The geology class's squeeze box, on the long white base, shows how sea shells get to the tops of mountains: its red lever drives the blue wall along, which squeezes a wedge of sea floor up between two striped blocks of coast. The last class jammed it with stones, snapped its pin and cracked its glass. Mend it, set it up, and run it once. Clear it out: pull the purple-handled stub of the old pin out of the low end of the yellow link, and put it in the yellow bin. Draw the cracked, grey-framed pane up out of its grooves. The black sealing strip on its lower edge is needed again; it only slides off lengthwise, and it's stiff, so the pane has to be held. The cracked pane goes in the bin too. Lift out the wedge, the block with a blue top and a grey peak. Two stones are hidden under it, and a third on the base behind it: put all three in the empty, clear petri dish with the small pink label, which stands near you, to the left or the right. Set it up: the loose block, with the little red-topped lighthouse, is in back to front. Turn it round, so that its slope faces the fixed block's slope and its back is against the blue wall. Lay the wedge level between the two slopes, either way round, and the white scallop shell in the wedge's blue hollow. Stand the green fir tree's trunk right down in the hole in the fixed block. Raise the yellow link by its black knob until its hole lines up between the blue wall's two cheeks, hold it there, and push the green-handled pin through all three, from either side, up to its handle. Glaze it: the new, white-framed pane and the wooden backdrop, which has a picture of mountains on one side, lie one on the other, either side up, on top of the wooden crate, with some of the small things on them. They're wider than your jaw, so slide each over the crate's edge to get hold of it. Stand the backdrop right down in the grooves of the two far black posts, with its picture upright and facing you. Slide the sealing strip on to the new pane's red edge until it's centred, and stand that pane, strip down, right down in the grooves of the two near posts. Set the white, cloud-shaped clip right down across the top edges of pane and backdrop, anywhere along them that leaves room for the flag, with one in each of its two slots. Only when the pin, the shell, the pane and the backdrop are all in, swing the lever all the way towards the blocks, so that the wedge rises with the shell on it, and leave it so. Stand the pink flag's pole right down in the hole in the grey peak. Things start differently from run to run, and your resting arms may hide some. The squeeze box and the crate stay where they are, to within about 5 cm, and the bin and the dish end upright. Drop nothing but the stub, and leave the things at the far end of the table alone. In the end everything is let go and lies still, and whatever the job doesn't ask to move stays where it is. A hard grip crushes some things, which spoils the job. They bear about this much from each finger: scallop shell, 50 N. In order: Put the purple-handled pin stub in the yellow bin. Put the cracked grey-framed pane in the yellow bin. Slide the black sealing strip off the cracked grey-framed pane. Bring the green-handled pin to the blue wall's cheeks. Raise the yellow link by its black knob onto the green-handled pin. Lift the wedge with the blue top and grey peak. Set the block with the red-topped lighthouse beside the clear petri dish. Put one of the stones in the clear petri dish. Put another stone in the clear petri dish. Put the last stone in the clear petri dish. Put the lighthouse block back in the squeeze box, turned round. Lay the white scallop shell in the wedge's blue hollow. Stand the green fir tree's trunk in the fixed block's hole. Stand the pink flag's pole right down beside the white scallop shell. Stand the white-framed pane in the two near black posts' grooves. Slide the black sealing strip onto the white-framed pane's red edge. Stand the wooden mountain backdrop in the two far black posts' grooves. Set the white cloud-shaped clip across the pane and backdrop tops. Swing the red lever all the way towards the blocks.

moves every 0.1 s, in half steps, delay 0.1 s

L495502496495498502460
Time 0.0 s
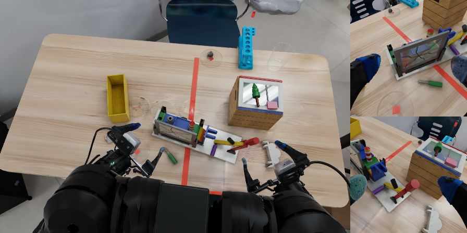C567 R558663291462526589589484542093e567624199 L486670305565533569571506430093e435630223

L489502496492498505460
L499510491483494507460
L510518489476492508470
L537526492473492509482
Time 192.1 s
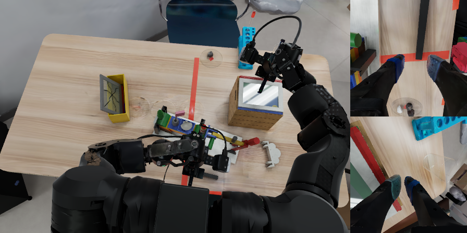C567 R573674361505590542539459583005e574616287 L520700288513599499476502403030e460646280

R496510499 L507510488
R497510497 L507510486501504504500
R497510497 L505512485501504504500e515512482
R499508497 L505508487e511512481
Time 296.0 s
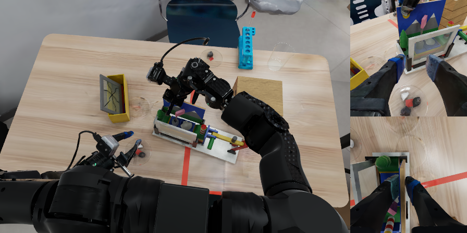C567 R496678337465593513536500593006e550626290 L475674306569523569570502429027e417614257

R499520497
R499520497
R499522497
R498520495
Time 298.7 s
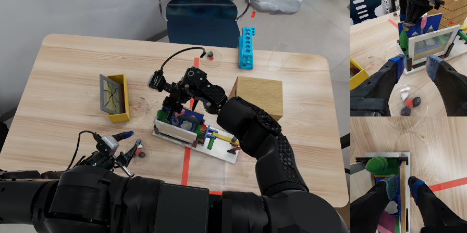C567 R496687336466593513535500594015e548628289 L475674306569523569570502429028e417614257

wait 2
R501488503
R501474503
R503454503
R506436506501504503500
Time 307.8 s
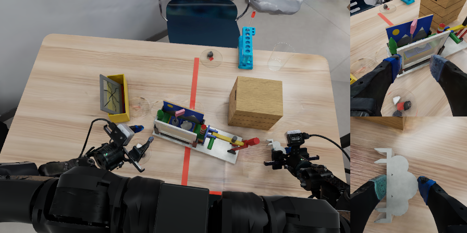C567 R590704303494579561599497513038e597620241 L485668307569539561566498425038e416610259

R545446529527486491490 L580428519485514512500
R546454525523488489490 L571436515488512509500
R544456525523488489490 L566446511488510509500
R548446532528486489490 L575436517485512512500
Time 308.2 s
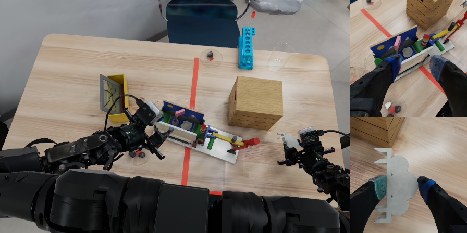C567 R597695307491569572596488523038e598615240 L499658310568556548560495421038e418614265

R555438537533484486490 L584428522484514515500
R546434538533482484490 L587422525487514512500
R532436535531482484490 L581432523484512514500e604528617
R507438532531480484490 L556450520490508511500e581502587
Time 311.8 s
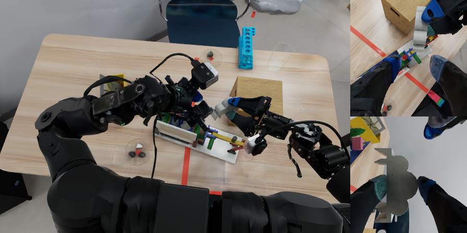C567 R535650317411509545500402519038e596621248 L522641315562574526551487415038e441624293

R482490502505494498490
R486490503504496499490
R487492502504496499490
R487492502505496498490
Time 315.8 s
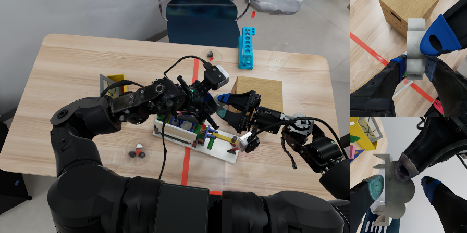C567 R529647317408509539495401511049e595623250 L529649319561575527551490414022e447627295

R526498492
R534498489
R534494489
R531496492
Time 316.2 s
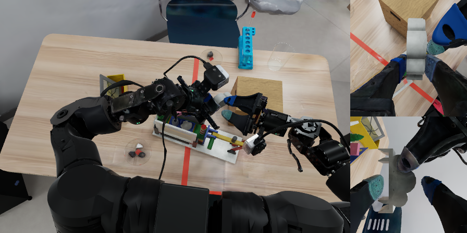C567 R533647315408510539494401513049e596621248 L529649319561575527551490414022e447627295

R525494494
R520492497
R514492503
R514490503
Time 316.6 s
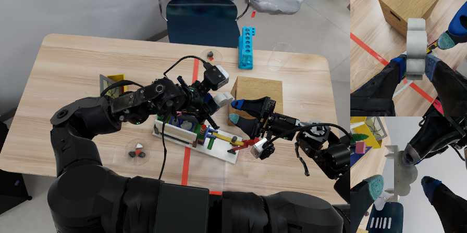C567 R537648313408511539494401514049e597618247 L529649319561575527551490414022e447627295

R516488502
R519490500
R519490500
R514492503
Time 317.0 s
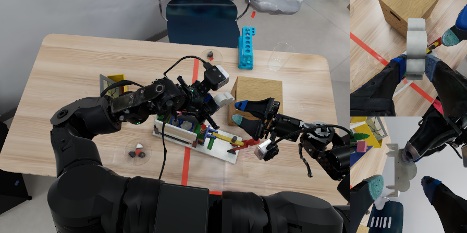C567 R539647312408511539494401514049e598617246 L529649319561575527551490414022e447627295

R508492507
R504490506
R502490505
R502490505
R504490508
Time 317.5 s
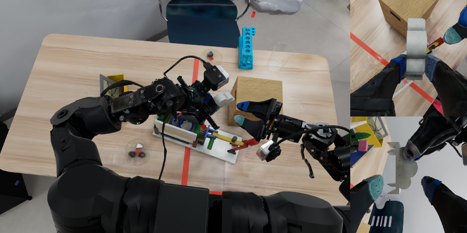C567 R540647312409511539494401514049e598617245 L529649319561575527551490414022e447627295

R502492505
R501496503
hold
hold
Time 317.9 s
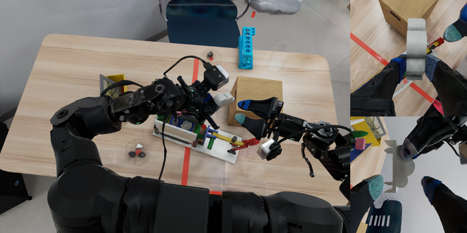C567 R541646313409510539494401513049e598617245 L529649319561575527551490414022e447627295

hold
R499496504499504504500 L494506500500494500490
R498494506497508508500 L489510500502488501490
R499494504491514512488 L482522496503478503490
R502494507488520517488 L475532493504470506490
R505498504484522520493 L472538488502468505490
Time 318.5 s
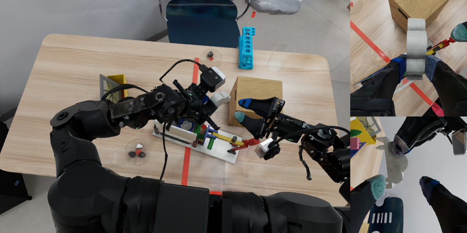C567 R541645314411505546503401517042e598616244 L527651319556575536562492422022e447629293

R503500503484524522500 L470540489502466505490e500536470
R504502501481524523500 L468540488502466505490e516568444
R504502501481524523500 L473542482499466504490
R504502501481524523500 L480542478499464502490
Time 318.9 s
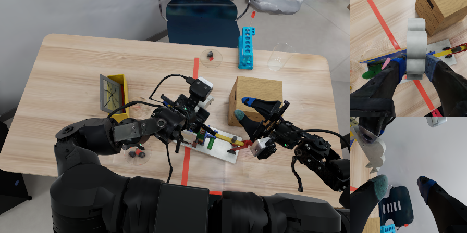C567 R542644316421497561523406525039e598616242 L519658320540575553580499440022e447637286

R503502499481524523500 L477542481499464502490e539566410
R504504499479522522500 L483544483497472501490
R505506498479522522500 L484546490497478501490
R510508495479524522500 L491540495499488502490e516522444
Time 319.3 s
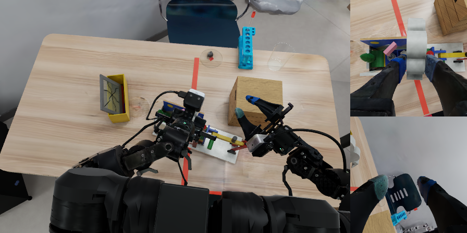C567 R544643317434493575543415530039e599615240 L514666318526574562592501461022e453648271

R511512493477522522500 L498536495e514518450
R516514491475520521500 L499528496
R519514490477520523500 L501522498
R520516490477522522500e500496483 L503514499e516510468
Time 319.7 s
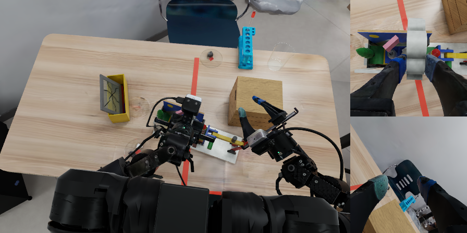C567 R548643317449495586561428532039e599613238 L513671317523574563594501465022e455651263

R520516490475522521500e500496483 L501510498e523510461
R522508493477522523500 L501506496
R522508493479520522500
R519516490477520522500
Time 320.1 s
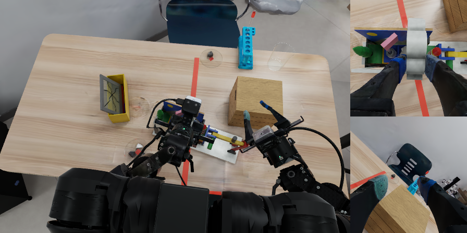C567 R552646316464503593577445531039e599611236 L513673317523575563593501464022e458652258

R518522485475520521500 Le526506469
R513532475474518518500 Le530508464
R512538468472518518500 L504504495
R507548462468516518500
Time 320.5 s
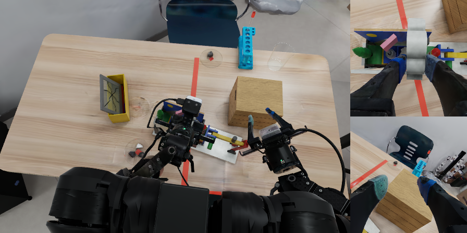C567 R557650313477514596589462526039e600609235 L514673317523574563593501464022e461653254

R505554457468514518500
R506556455468516518500e496502482 Le516502478
R504558453466516517500e496504482 Le518502481
R504550459470516519500
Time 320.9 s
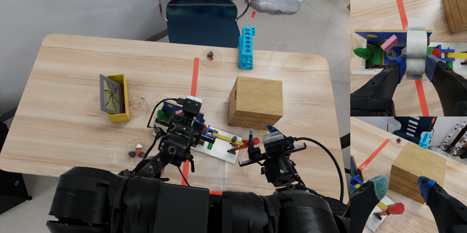C567 R559660305487533594595478521039e599608233 L514673317523574563593501464022e462653253

R500544464473512516500
R499530474481508512500
R499526478485508512500
R500524481486508510500
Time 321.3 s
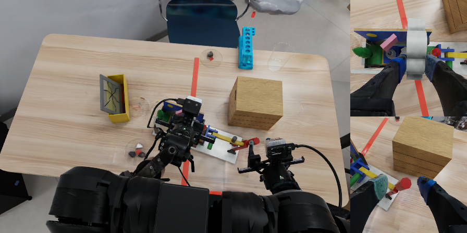C567 R561668299491547588598490515039e599608232 L514673317523574563593501464022e462653252

R500522483487506506500
R498516487490504505500
R500516487490504505500
R500514489492502505500e495506485
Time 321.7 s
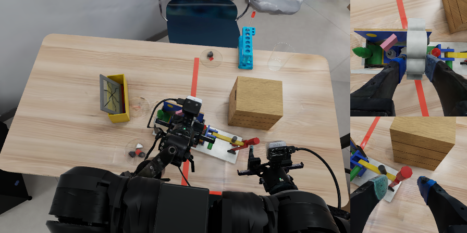C567 R561672297493553585599495511039e599609231 L514673317523574563593501464022e463653252

R498512489494502506500e493506483
R500514487494504504500
R500516487492504505500
R498510493492502504500
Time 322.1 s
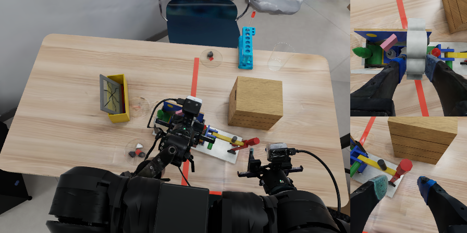C567 R562674295494556583600499508039e598609229 L514673317523574563593501464022e463653252

R498504495
hold
hold
R496502499
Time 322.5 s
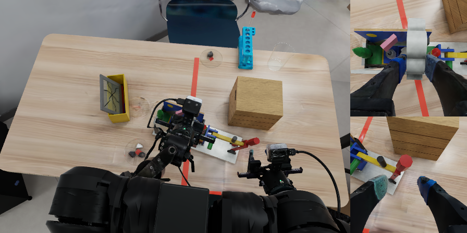C567 R562675294494558581600500508039e598609229 L514673317523574563593501464022e463653252

R496502499
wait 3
L498502499
L496504499500498500490
L496508499
L496510501
L496514499
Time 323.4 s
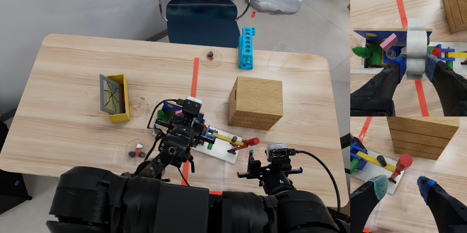C567 R562675294494558581600500508039e598609229 L514674317523574563593501464022e463653251

L498514499
L499516497
L498516499
L498516499
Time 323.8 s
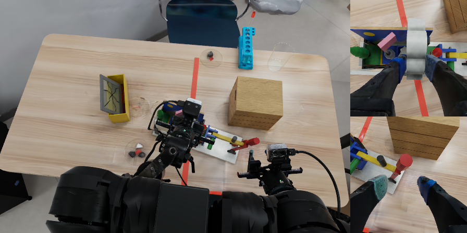C567 R562675294494558581600500508039e598609229 L514676317523574564593501464022e462653251

L496514499
L496510499
L496508499
L496506501
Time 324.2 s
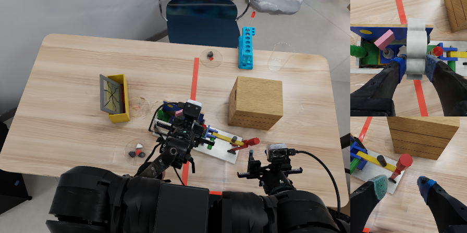C567 R562675294494558581600500508039e598609229 L514678317524574563593501464022e462653250

L496504501
L496502501
L496502499
L496502499
hold
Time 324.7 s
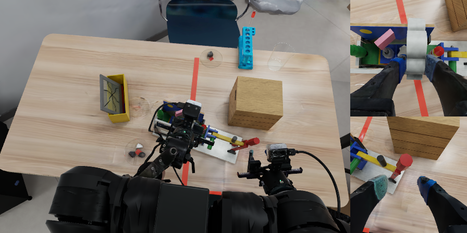C567 R562675294494558581600500508039e598609229 L514678317523574563594501465022e462653250

hold
hold
L498502499
L498504499
L500504500500500500514
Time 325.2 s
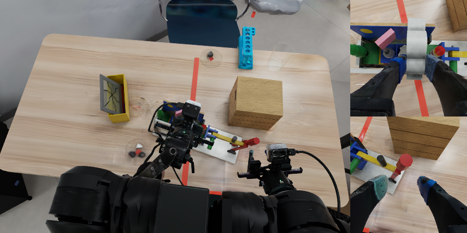C567 R562675294494558581600500508039e598609229 L514678317523574563594501465022e462653250

L500502500500500500513
L500502500497500501510
hold
hold
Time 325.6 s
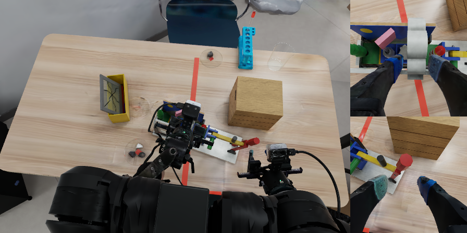C567 R562675294494558581600500508039e598609229 L514679317523574563594501465033e462653250

hold
L501486498
L499472496502500501500
L495450496505502498500
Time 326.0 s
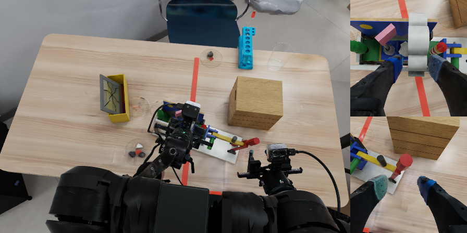C567 R562675294494558581600500508039e598609229 L513678316522575562594502465033e461653250

L490440492504504495500
L470450495513510492500
L450466497521514489500e428478457
R501500504e493510485 L431492490519516490500e405460438
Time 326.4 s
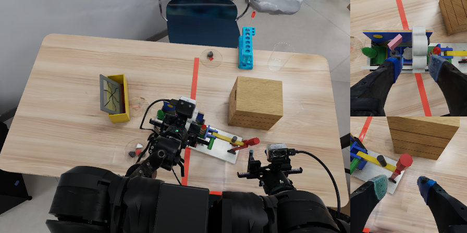C567 R562675294494558581600500508039e598610229 L509668316529569566592499461033e456651249

R499502508503500499500e492514482 L428506489519518488500
R504498512 L439510493517514493500
R505506515 L440512489515514495500
R502510518 L438512490517516489500
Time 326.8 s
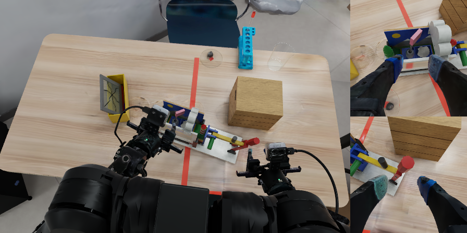C567 R561675296494557582600500508039e597612227 L497668315543556571587497450033e438641238

R501510515 L437520492512512496500
R499514515 L438520490513514494500
R498518516 L438514490517516489500
R499516515e483528488 L438520490512512496500
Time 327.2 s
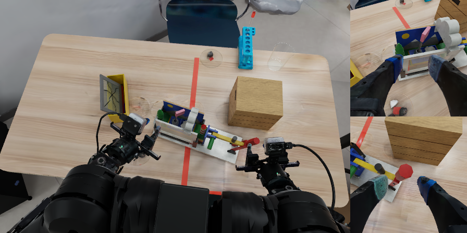C567 R561677300494557582600500507039e595616226 L485669314555542572580497440033e429630234

R498514510e484524486 L450516490510512495500
R505508515 L460510494510510495500
R507504515 L463512495508508496500
R505500515 L472508496505508498500
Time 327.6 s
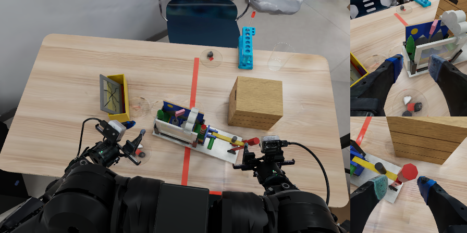C567 R560680301493558581600501508039e593620225 L476671312562532571576499434033e425625234

R503502510 L475508497504506499500
R502504507 L482504498504504499500
R504504506 L486504497503504499500
R502504505 L486502497503504497500
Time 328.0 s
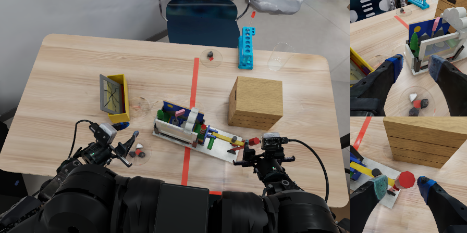C567 R561680303494557582600500507039e592622225 L472672312565528570573500432033e424624235

R502504505e491510490 L485504499505504498500
R501504504e489512490 L485504499505506498500
R507502505 L491502501
R509500505
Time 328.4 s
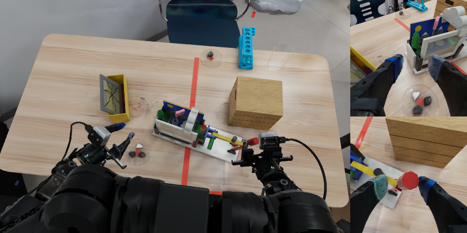C567 R560681304493558581600501508039e591624224 L468672311568525569572501430033e424624235

R508498503
R507496505
R507498505
R507498505
R506498502
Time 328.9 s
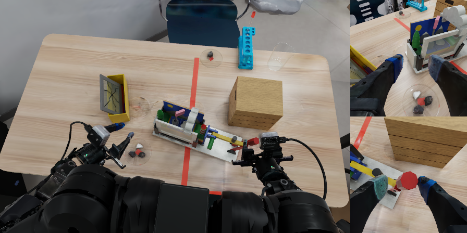C567 R560681304493558581600500508039e591624224 L468672311568525569571501430033e424624236

R504498501
hold
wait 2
R497500501
R495498502
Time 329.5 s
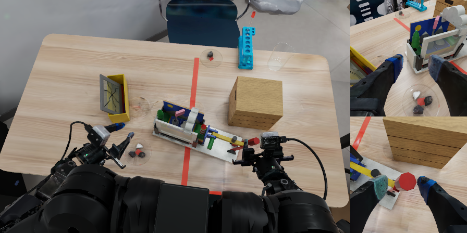C567 R561681304494557582600500508039e591624224 L469672311568525569571501429033e424624236

R486498503
R479498505500500500500
R472496507
R465500502
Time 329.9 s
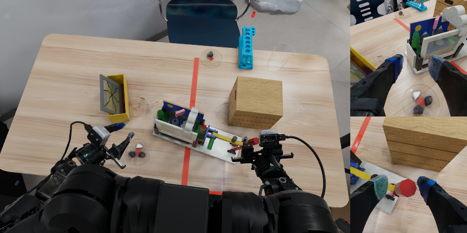C567 R560680306496556583600498507039e590626224 L469672311568525569571501429033e424624236

R465500502e479524494
R461498501e476526491
R459498502497496508500
R461500503498496506500
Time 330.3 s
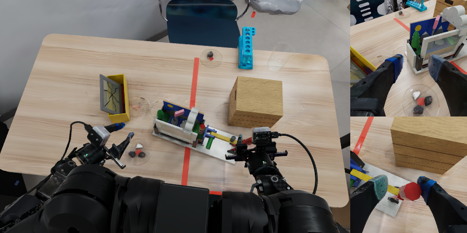C567 R556679307498556583600496506039e587630224 L469672311568525569571501429033e424624236

R460500505498496506500
R454500503498494506500
R455502501498494506500e470528494
R453506500498494506500e465528490
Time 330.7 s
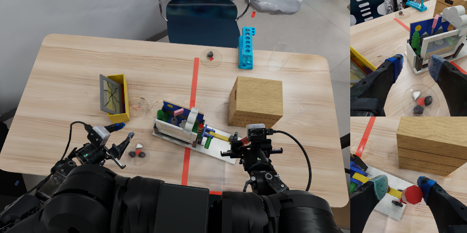C567 R553679309499556583600495505039e584633225 L469672311568525569571501429033e424624236

R456508499495496507500
R462510499494496506500
R462512499496496505500
R458512498496494505500e468522495
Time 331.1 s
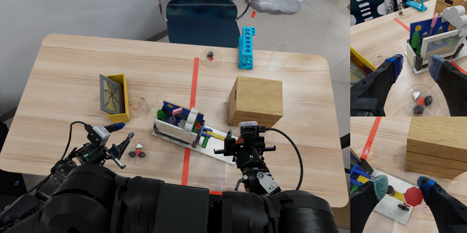C567 R549679311499556583600495505039e579638224 L469672311568525569571501429033e424624236

R460512494495494507500e467520490
R466510494495496509500
R472512494494496504500
R472512496494496504500
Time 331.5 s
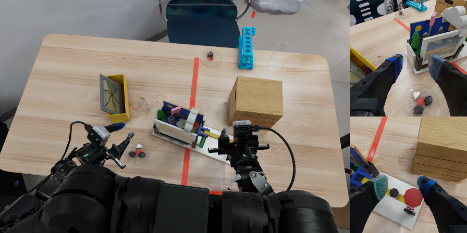C567 R545679312498555583600496505039e574641224 L469672311568525569571501429033e424624236

R474512497496494505500e477512494
R470512494496494505500e476510491
R476510491494496506500
R482510491494496504500
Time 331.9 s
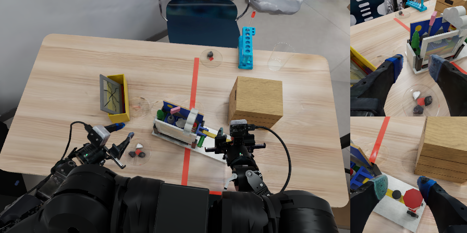C567 R543680313497555583600496506039e571643224 L469672311568525569571501429033e424624236

R484510490494496504500
R484510490494496504500
R484510490494496504500
R482508491494496504500
R488508493496496505500
R489506494
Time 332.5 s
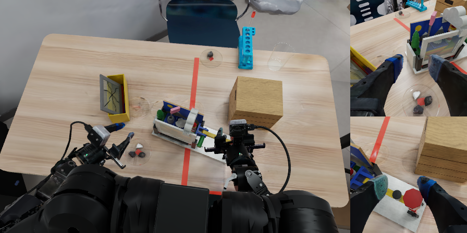C567 R542680313497555583600496506039e571643224 L469672311568525569571501429033e424624236

R492506493
R492506493
R494506494
R496506494
